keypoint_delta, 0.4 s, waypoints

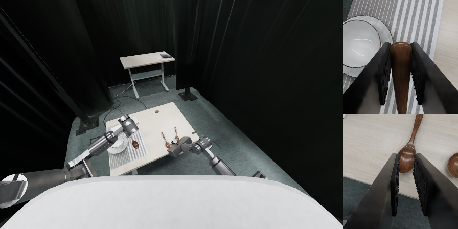R -1 800 434, -44 75 50, 75 0 66, 13. L -351 700 502, -33 86 39, 78 1 63, 17. Base. Camera 903, 0 72 69, 100 0 0

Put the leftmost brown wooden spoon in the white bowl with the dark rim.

R500500500503500503496500497 L467495492493499497503499504 B500500502
